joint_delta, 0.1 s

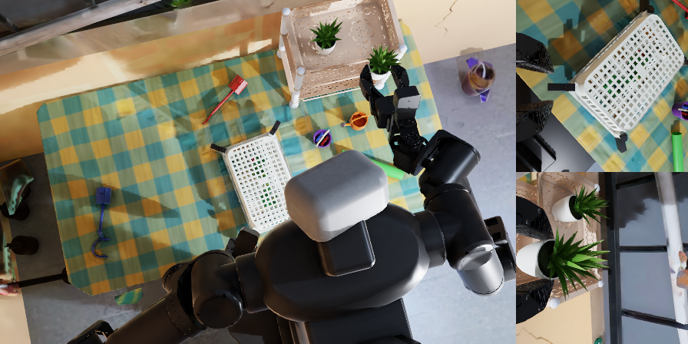R joints 23 -20 -7 -159 -48 59 -41, 408 -240 356, 90 -8 -43, -9 -100 1, 49. L joints 51 66 -26 -147 38 35 34, 89 157 108, 37 -29 -88, -63 -78 0, 35. Camera 19 146 1798, 15 -4 -99, -24 -97 0

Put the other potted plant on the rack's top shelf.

R394513516557479544484457 L500500500500500500500501
